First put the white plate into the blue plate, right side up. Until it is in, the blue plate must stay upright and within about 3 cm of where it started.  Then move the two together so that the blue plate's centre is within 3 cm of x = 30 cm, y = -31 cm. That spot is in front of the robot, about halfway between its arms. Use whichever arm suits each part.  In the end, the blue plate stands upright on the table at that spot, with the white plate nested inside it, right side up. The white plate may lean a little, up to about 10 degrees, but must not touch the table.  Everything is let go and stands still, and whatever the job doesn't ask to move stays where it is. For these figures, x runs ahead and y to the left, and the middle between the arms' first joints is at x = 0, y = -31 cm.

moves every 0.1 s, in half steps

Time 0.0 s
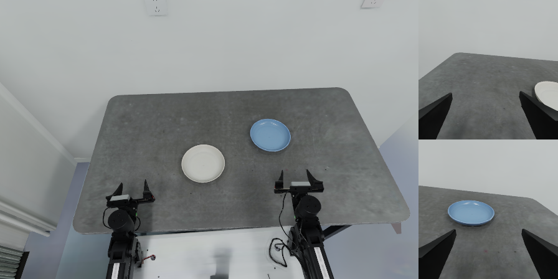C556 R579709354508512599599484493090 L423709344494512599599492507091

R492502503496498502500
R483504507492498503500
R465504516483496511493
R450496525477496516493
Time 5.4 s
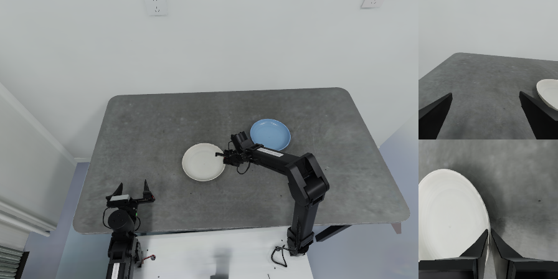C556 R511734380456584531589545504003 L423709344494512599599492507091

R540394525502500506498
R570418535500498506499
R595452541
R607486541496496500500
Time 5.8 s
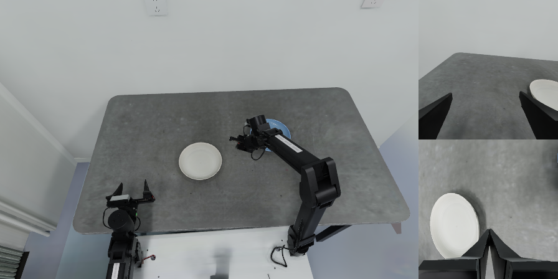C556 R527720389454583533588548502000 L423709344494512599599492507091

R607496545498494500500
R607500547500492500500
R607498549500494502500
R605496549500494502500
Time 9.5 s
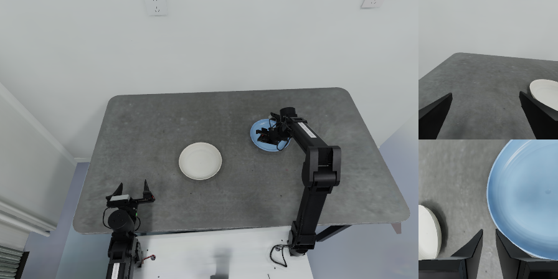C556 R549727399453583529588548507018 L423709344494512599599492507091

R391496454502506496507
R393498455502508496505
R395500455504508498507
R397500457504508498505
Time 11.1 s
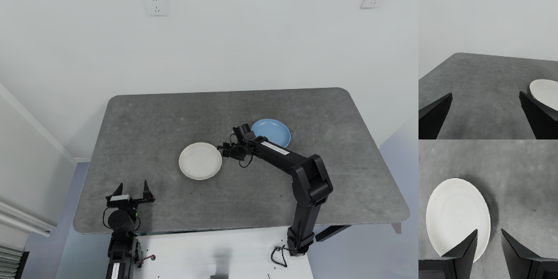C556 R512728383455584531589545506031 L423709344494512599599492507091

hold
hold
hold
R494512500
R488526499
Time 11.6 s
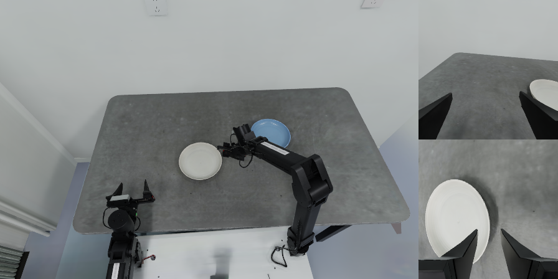C556 R512729383456584532589545506031 L423709344494512599599492507091

R480536499498500500495
R480534499498500500495
R482528501
R486524501
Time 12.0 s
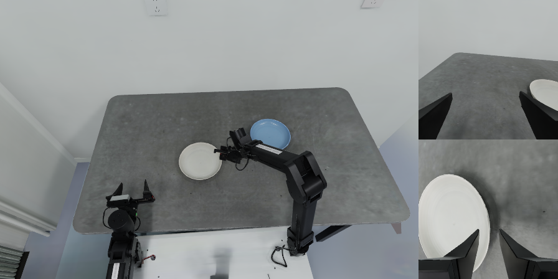C556 R509735383456584531589545505027 L423709344494512599599492507091

R488520499
R490516499
R490514499
R492516499
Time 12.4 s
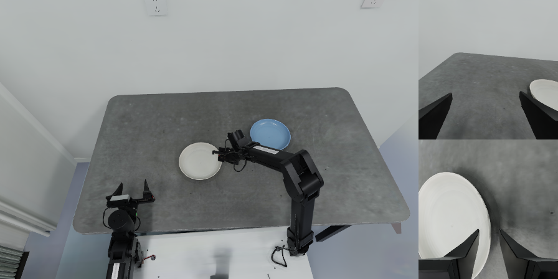C556 R507738383456584532589545505027 L423709344494512599599492507091

R492518497
R492514497
R494508500500500500474
R496504500500500500474
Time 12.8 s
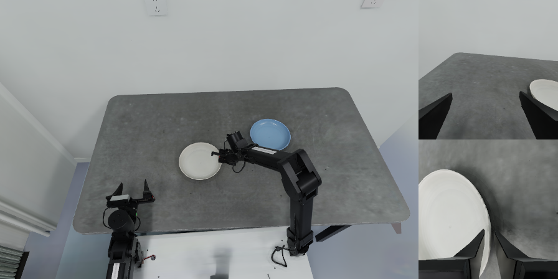C556 R506739383456584532589545505008 L423709344494512599599492507091

R498504500500500498489
R500504498
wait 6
R502494500498500500498
R502486500
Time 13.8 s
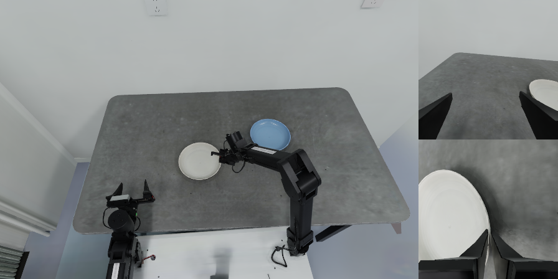C556 R506739383456584531589545505003 L423709344494512599599492507091

R504470500500500504498
R504454502500500506498
R498452506501500510498
R494458506501498510498
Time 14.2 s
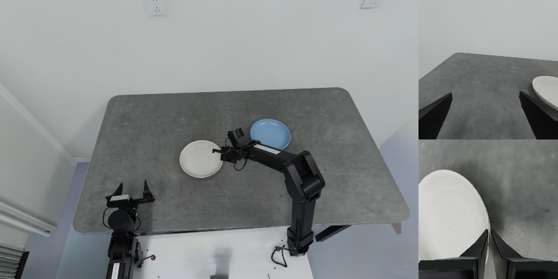C556 R508734383457585531590544503003 L423709344494512599599492507091

R492474501499496508498
R492480501501496508498
R490484501501498508498
R490484503501498508498
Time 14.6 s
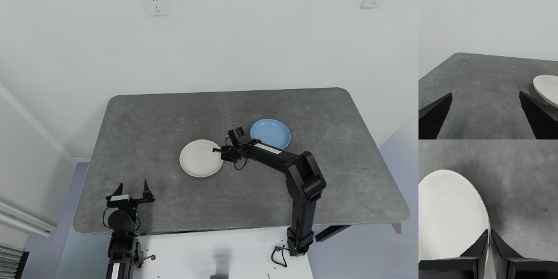C556 R508733383457585531590544503003 L423709344494512599599492507091

R490486503501498508498
R490486503501498508498
R492486503502498506498
R494490504
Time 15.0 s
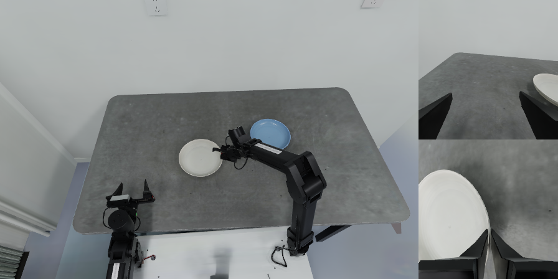C556 R507732383455584531588546504003 L423709344494512599599492507091

R496494502
hold
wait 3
R504484502
R506468502
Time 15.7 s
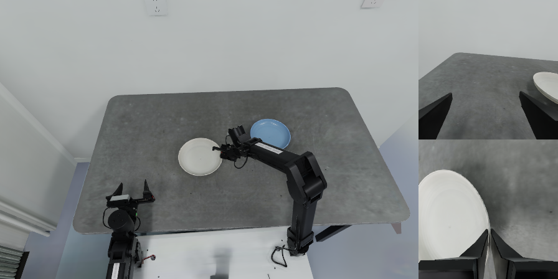C556 R507730383454583531588547504003 L423709344494512599599492507091

R529450512502500502498
R549446517
R580460528
R604478537
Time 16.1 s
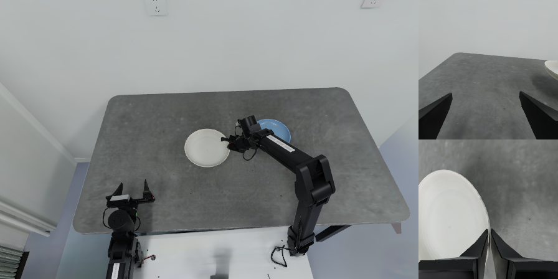C556 R518720389452581533587549504003 L423709344494512599599492507091

R614496540
R615502542
R612506540498494500498
R612506540498494500498
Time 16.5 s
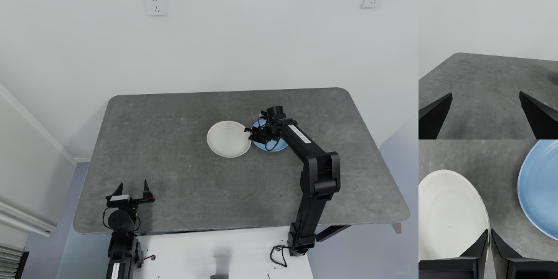C556 R542719399453582534587549503003 L423709344494512599599492507091

R612506540498494500498
R612506538496494500498
R610508538496494502498
R610510536496494502498
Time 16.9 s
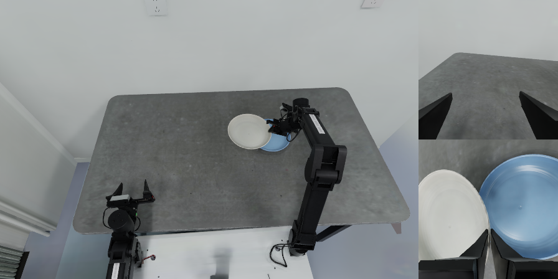C556 R566719409454582534588548503003 L423709344494512599599492507091

R606526535496494502498
R602540535496494504498
R584546526496494504498
R569542519496494504498
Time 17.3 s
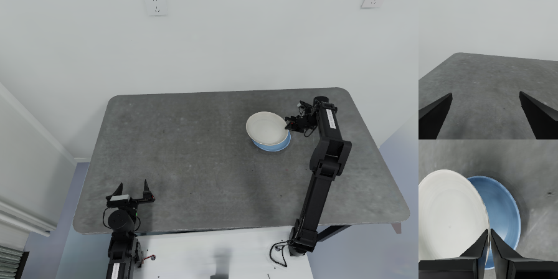C556 R587726417454582533588547504003 L423709344494512599599492507091

R537528511496496504498
R520520503496496506498
R502510498496496506498
R496508494498498506498
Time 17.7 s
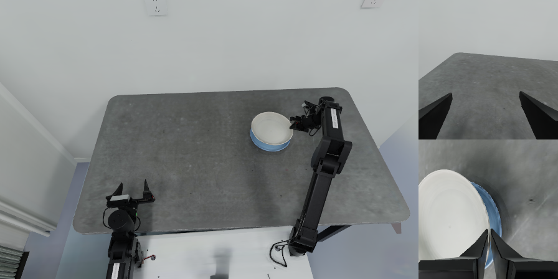C556 R592728419454582533588548505003 L423709344494512599599492507091

R493506491
R492504493
R492500495
R492502495
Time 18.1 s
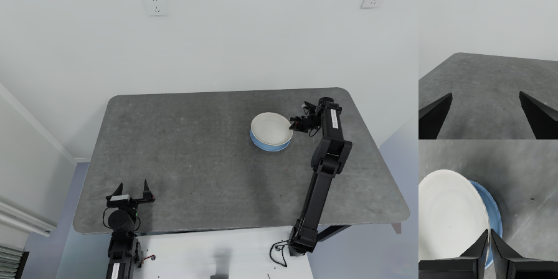C556 R591729419453582532587548505003 L423709344494512599599492507091

R494502496
R496502496
R498502498
hold
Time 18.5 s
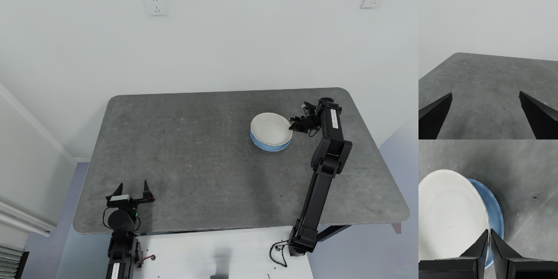C556 R591729419452582532587549505003 L423709344494512599599492507091

hold
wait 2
R502510500498500498498
R504518500498500496498
R506522500498500494498
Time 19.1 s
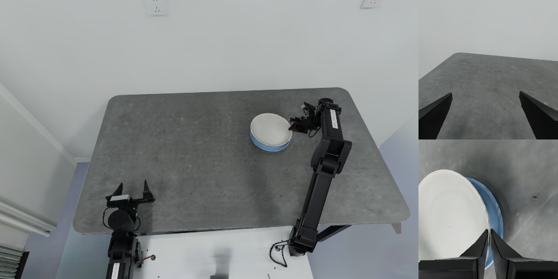C556 R591730419452582531587549505003 L423709344494512599599492507091

R506522502499500492498
R506522502499500492498
R506520500498500494498
R506518498498500494498
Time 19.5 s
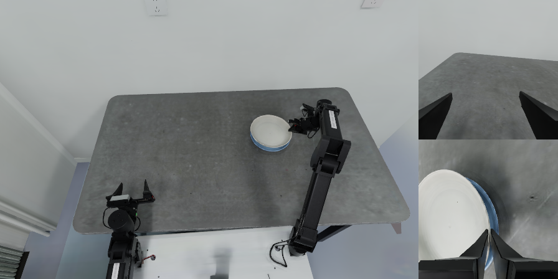C556 R591733419454583531588547505003 L423709344494512599599492507091

R504518498498500494498
R504512500498500494526
R502506500498500496526
R502504500500500496517
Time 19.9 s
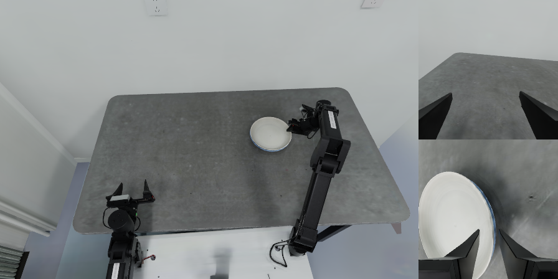C556 R591734419455584531589546505026 L423709344494512599599492507091

R504506498
R504506498
R504504500
R504504498
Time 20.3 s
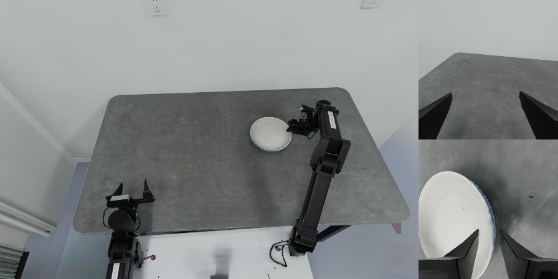C556 R592735419455584531589546505027 L423709344494512599599492507091

R504502498
R502502500
hold
hold
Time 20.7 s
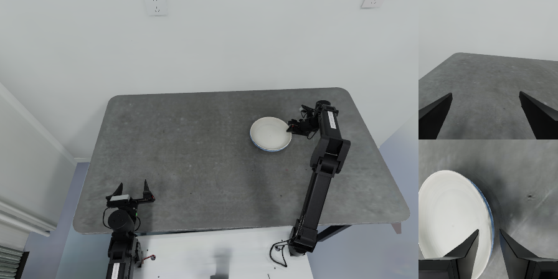C556 R592735419456584531589545505027 L423709344494512599599492507091

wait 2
R498506500500500504500
R496512498499500508500
R494516498499500512500
R496518496499502514500
R494518496499502516500
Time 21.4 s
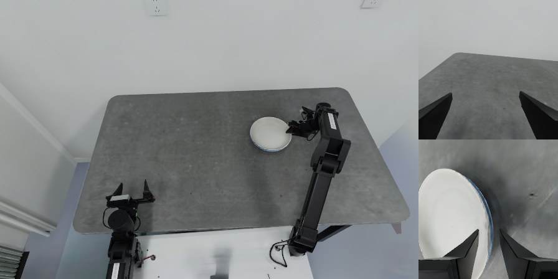C556 R591737418452582531587550504027 L423709344494512599599492507091

R494512498499500512500
R496508498499500508473
R496504500500500504473
R498502500500500502487
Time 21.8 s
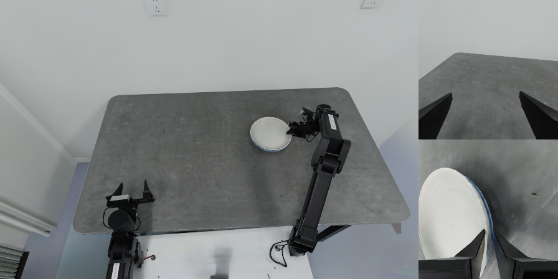C556 R591738418449580531585553504011 L423709344494512599599492507091

R500502498500500502490
R500502498500500502490
R500502498500500502490
hold
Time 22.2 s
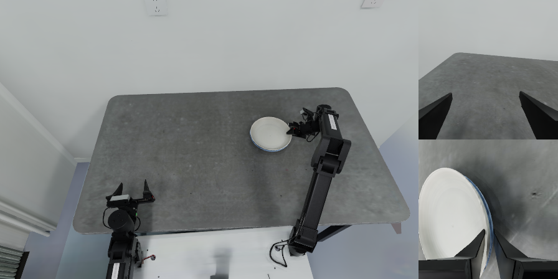C556 R591738418448580531585553504011 L423709344494512599599492507091

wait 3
R500488500
R500474500
R488456493
R479440487
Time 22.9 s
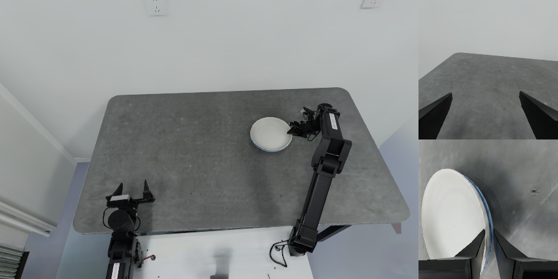C556 R591735417449581530585552504011 L423709344494512599599492507091

R450444469
R427460453
R406476439
R400482437
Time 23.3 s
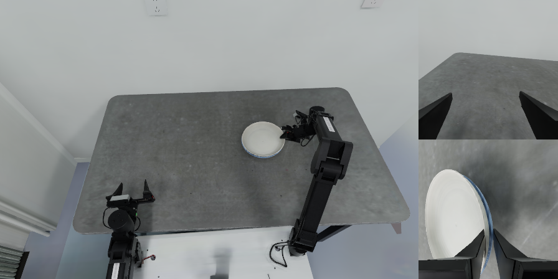C556 R577730405449581528585552504010 L423709344494512599599492507091

R398482437506502502491
R400484437506504502491
R400486435506504502491
R400484437506504504491
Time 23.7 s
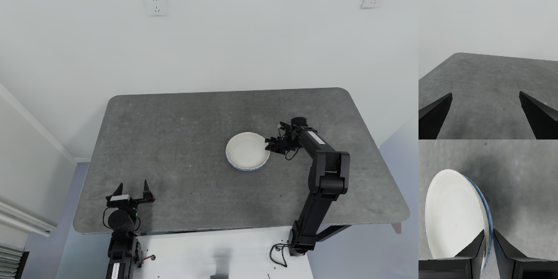C556 R557730389450582528586551504010 L423709344494512599599492507091

R398484437506504504491
R398484437506504504491
R398484437506504504491
R398484437506504504491
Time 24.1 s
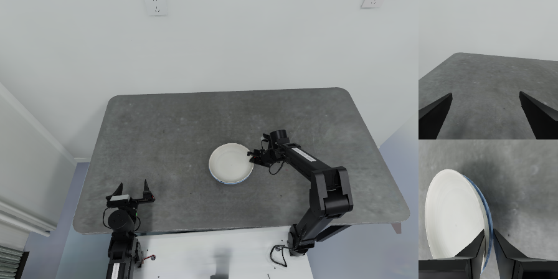C556 R538730373450582528586551505010 L423709344494512599599492507091

R406492443506506504491
R413500448504506504491
R434514465506506504491
R447522478506506506491
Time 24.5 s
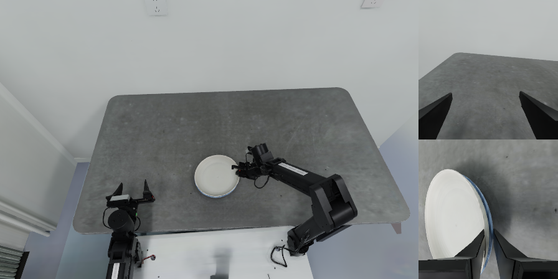C556 R523734362450582527586551505010 L423709344494512599599492507091

R468520498508506507491
R486520505506506502491
R499516510506504498491
R501512508504504496491
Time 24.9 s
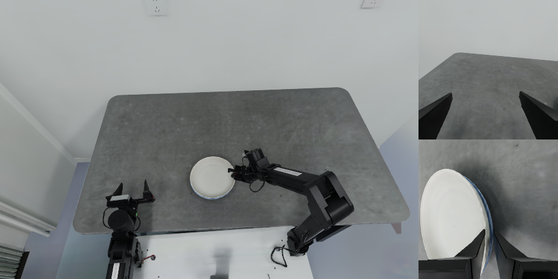C556 R519738361447580529584554505010 L423709344494512599599492507091

R504506506504504496491
R506504506502504496491
R508502505502504496491
R508502505502504496491
R508502505502504496491
R508502505502504496491
R508502505502504496491
R508504505502504494491
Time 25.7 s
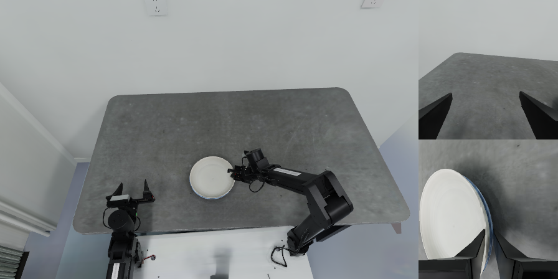C556 R519738361447579530584554505010 L423709344494512599599492507091

R508504505500504494491
R508502505
R506500504
R504502504
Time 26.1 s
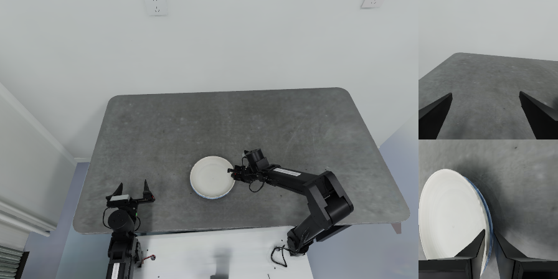C556 R520738362448580531585553505010 L423709344494512599599492507091

R504502502
R502500502
hold
hold
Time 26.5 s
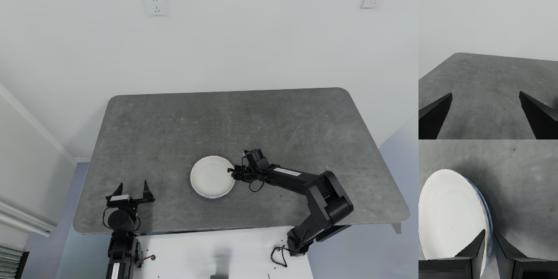C556 R520738362449580531585553504010 L423709344494512599599492507091

hold
hold
R500500500500500502517
R500502500500500500517
R496500498500498502512
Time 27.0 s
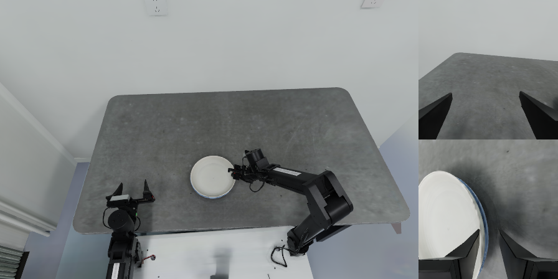C556 R521739363452581532586550503025 L423709344494512599599492507091

R490494495500496506500
R490494495500496506500
R490496493500496506500
R492496495500496504500
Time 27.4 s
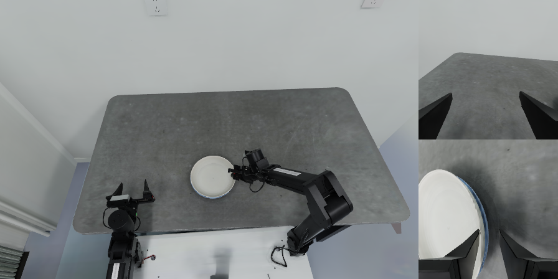C556 R521739362451581532586551503026 L423709344494512599599492507091

R498486498
R506474500
R520448501502498502518
R530430500502498502518
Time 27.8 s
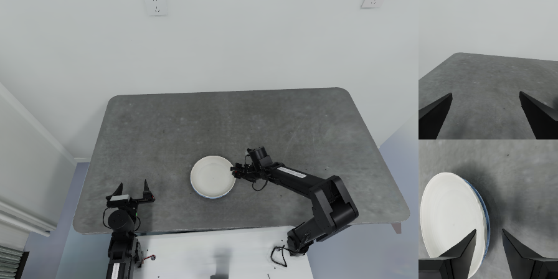C556 R524733362450581532585552504038 L423709344494512599599492507091

R534422494500498502524
R535426488498498500516
R527444486498498500510
R517462489
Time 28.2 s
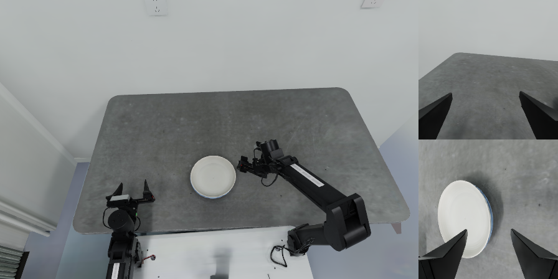C556 R530720360450580532585552504059 L423709344494512599599492507091

R507482492
R500488500
R498492502
R498492504
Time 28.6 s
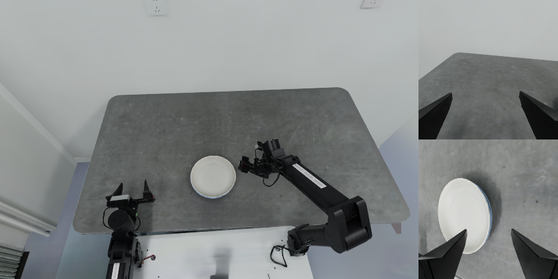C556 R530719360450581531586552503060 L423709344494512599599492507091

R498492504
R498492504
R498494504
R498496502
hold
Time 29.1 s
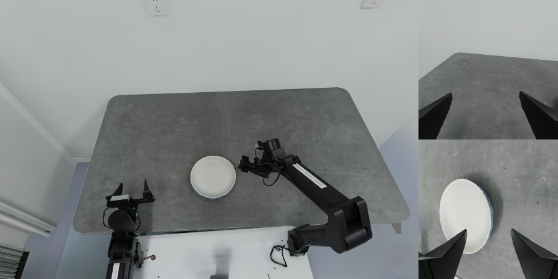C556 R530719360449580531585552504060 L423709344494512599599492507091

hold
hold
hold
hold
